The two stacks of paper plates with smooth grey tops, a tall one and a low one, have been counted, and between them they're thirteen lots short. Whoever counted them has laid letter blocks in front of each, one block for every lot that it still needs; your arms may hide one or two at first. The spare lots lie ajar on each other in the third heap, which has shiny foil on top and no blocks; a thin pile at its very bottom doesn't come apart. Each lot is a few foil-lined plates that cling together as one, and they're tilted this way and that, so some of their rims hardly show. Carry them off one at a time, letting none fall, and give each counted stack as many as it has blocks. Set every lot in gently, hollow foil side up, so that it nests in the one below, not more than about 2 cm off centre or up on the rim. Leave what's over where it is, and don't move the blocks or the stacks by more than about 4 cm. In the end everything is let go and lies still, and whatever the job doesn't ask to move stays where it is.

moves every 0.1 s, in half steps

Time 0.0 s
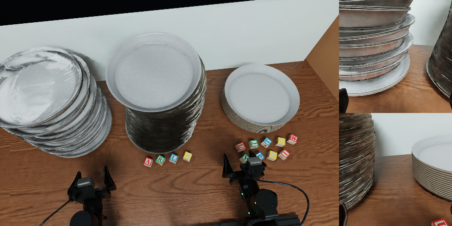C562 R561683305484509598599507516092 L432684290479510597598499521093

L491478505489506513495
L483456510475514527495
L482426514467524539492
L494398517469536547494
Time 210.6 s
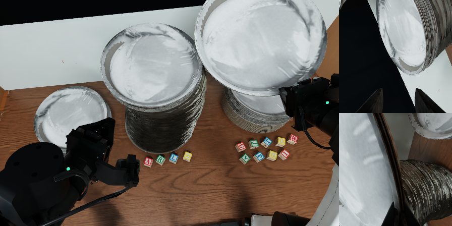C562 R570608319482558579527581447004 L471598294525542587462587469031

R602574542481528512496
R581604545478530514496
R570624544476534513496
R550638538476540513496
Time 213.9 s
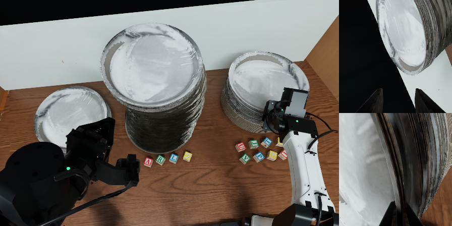C562 R592678341510579560482561423011 L471598294524542587463587468031

R499484492498500500506
R497470488
R493450473502500500500
R492426467510500499500
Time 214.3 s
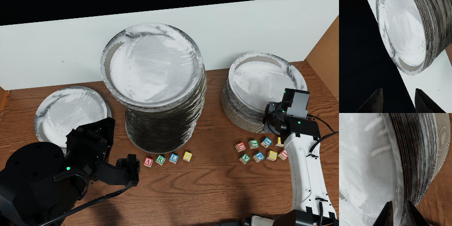C562 R591675337510580559482560422013 L471598294524542587463587468031

R485428436525500495500
R482440413535500494500
R479478397533500494500
R481506401527500495500
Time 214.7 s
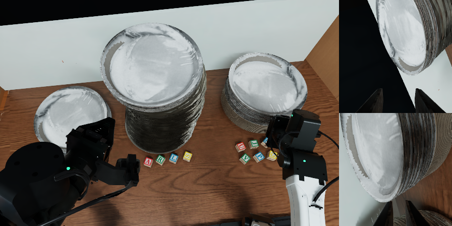C562 R588664322514563576486577438013 L471598294524542587463587468031

R488522424516500498500
R492522443512500499500
R497518472
R499520490
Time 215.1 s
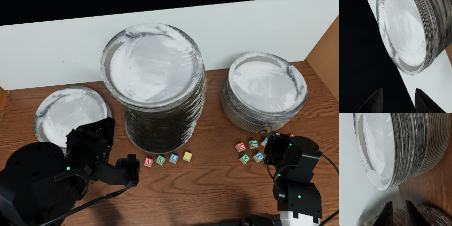C562 R585663313515554583488584447013 L471598294524542587463587468031

R502518500494500503500
R504524502491500505500
R504522502491500505500
R504522502491500505500
R502520502492500503500
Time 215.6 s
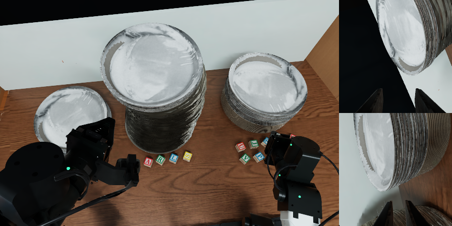C562 R586664313515555582488584447013 L471598294524542587463587469031

R500516500494500503500
R500510500
R500506500
hold
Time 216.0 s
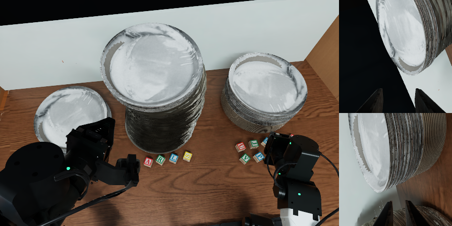C562 R586665313515556581487582445013 L471598294524542587463587469031

hold
hold
hold
hold
